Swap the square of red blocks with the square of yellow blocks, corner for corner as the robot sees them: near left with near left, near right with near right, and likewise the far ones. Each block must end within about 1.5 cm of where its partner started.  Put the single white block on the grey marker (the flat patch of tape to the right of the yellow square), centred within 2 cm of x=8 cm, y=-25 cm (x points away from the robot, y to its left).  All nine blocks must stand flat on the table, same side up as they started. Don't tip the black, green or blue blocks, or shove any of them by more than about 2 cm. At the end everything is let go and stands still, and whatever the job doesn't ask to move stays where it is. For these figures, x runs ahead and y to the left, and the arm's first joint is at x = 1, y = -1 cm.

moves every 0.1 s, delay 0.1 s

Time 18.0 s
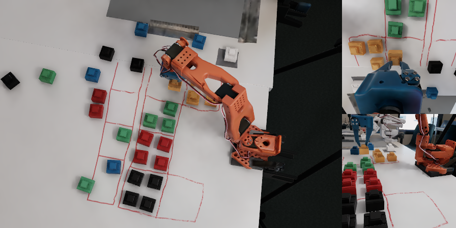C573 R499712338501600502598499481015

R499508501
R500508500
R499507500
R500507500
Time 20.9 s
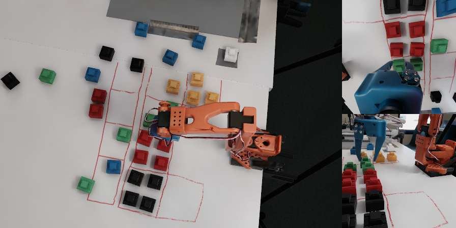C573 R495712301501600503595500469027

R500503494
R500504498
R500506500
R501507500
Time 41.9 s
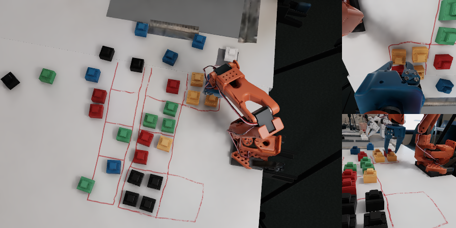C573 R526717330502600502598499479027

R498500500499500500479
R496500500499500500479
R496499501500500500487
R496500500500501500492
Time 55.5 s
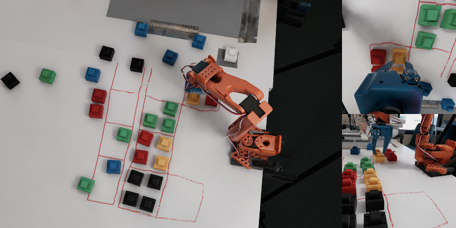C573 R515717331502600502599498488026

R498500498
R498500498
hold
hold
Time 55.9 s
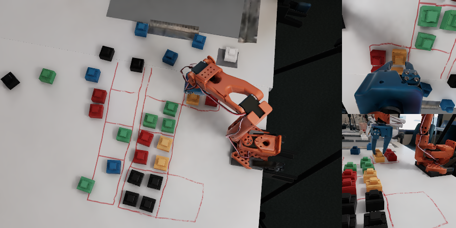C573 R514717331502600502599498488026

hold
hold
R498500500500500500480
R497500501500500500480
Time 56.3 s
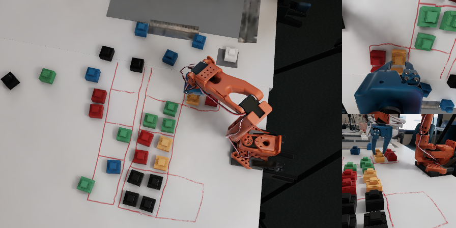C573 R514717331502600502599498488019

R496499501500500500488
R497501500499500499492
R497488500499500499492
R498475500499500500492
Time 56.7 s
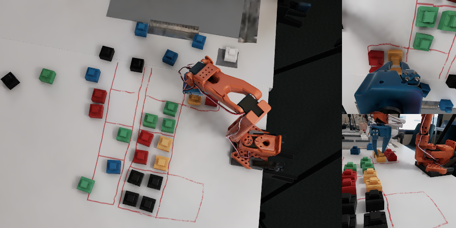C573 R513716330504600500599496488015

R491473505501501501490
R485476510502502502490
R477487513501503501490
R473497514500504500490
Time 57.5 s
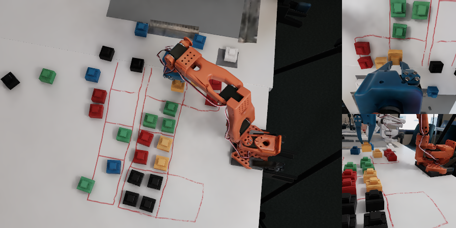C573 R501710337503600500598497481015

R494510503
R496509502
R499508501
R500508500
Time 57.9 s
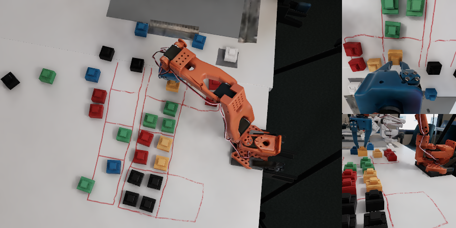C573 R499713339501600503598500481015

R500508500
R500508500
R500508499
R501506499
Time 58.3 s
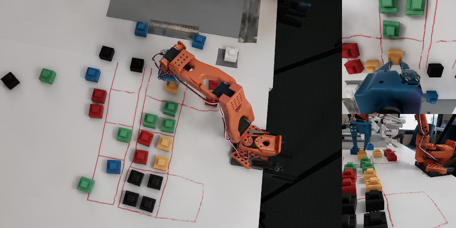C573 R499716339501600503598500481015

R501502499
hold
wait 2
R502500500499501499514
R504498500499501499513
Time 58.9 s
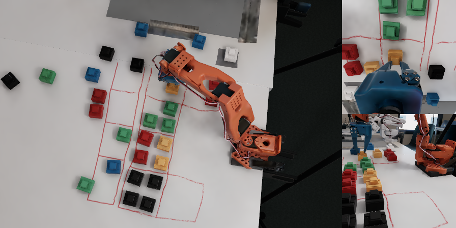C573 R499717338501600502598499481016

R503490500500501500511
R503482499
R497481494
R491484490
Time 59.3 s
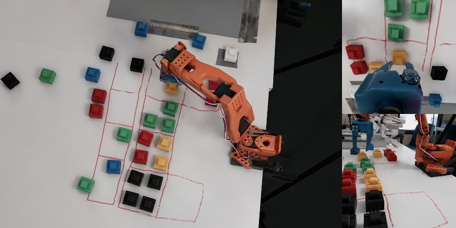C573 R500713337504600500598496479027

R486489479
R483492472501499502500
R484493470
R486496470
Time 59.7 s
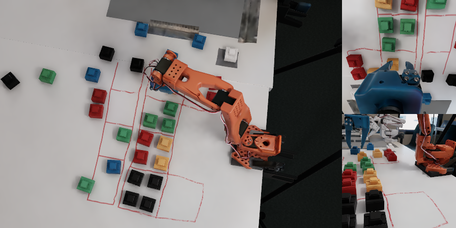C573 R493710327502600502598499480027

R487497468500498500500
R487497469
R488498469
R488499468
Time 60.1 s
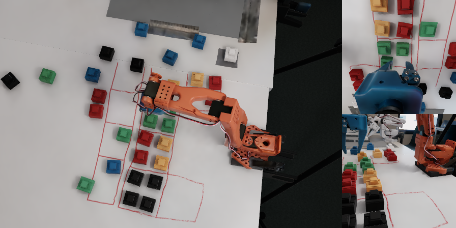C573 R488710314502600502598498481027

R488499468500498501500
R490502468
R491502468
R492502472
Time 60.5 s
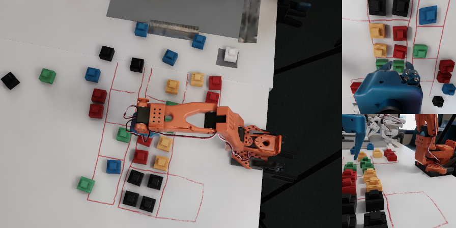C573 R483710300501600503598500482027

R495502480
R496504485
R497505487
R498506488
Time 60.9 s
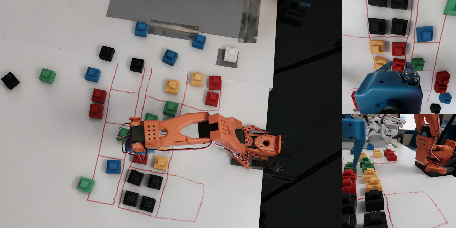C573 R482712293502600503598499482027

R498503494
R498504498
R498505499
R499507500
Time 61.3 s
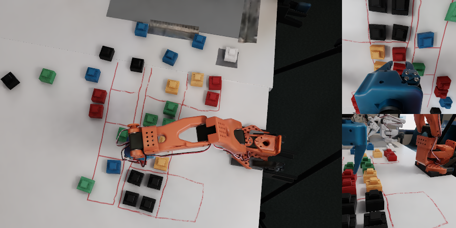C573 R481713291500600502598501482027

R501508500
R501508500
R500507500
R500504500
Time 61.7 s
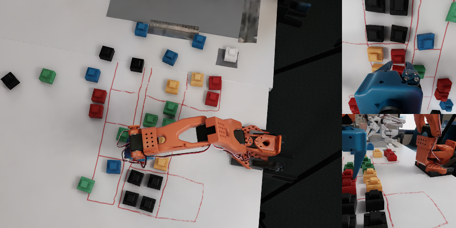C573 R480716291500600502598501482027

R501502500
hold
hold
hold
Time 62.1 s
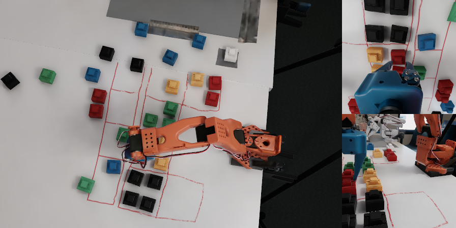C573 R481717291501600503598500482027

hold
R498501500500499501479
R497501500500499501479
R497501501500500500488
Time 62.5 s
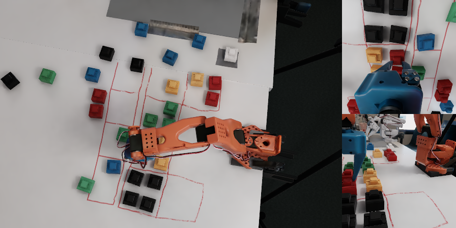C573 R480717291500600502598501482015

R497501501500500499492
R499489502500500500492
R501477503500500501492
R503473509500499503490
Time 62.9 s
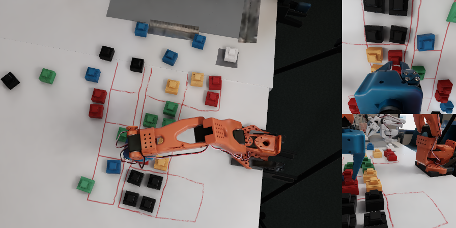C573 R481714291502600503598498482015

R504473516500499506490
R512483524500499502490
R518492533501500497490
R519494534500500496490
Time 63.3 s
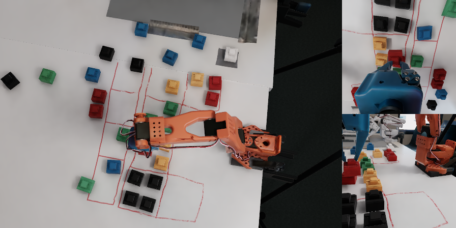C573 R485707298500600503599500486015

R511495521
R513497520
R520497527
R521496533500501501490
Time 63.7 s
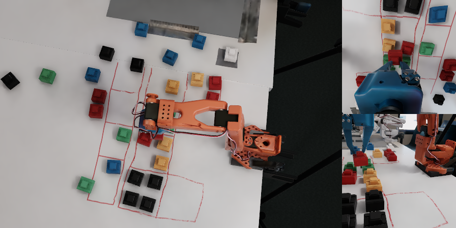C573 R492706308503600502599498487015

R522498531
R524499530500500500490
R524498529
R525500528
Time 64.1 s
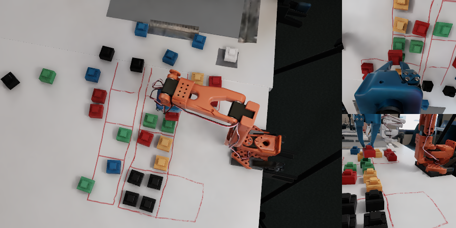C573 R501706319503600502599497489015

R526502526500500500490
R525502524
R515501515
R510507510
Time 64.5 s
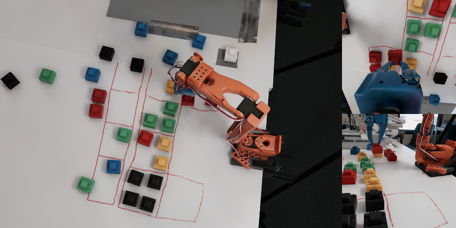C573 R509707328503600501599497489015

R510511510
R510511509
R506510505
R504510502
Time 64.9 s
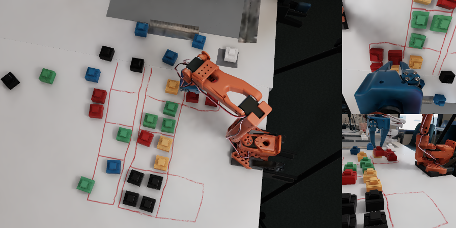C573 R511712330502600502599498489015

R503508502
R503507502
R503508502
R502508502
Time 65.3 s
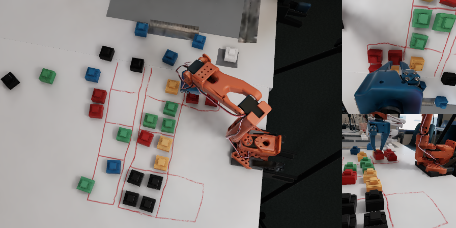C573 R512715331501600503599499489015

R503508502
R503505502
R503502501
R502501501
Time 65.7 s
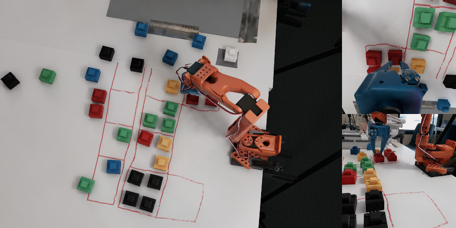C573 R512717331502600502599499489015

R502501501
R502501502
R502500501
R502500501
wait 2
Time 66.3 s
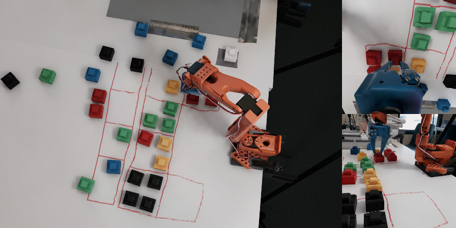C573 R512717331501600503599499489015

hold
hold
hold
R502500499499499499514
R504498499500499500513
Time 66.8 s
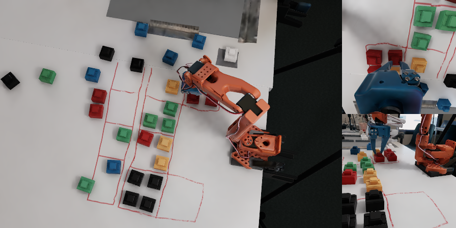C573 R512717331501600502599499489016

R503490500500500500511
R500481501
R490480506502502502500
R483483510503503503500
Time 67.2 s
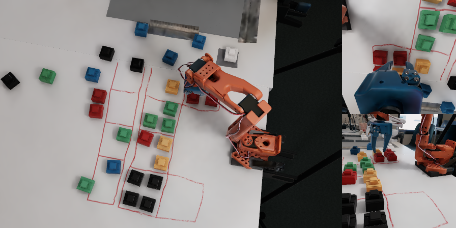C573 R513713331503600501599497489027

R476492511502505501500
R474498510501506501500
R479499506501504501500
R483502505500503501500
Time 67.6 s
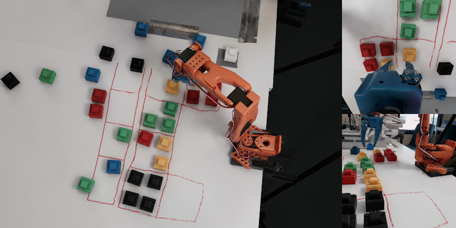C573 R506711336502600501598498479027

R484505504500502501500
R486505502500502501500
R490501500
R494502499
